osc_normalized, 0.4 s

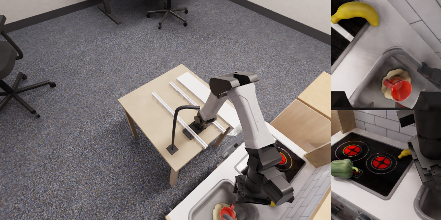R 327 -156 37, 33 -14 -93, 59 -74 32, 38. Camera 222 -416 743, -44 35 -83, 62 78 0

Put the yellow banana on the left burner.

[0.086, 0.174, 0.039, 0.092, -0.241, -0.354, -0.18]
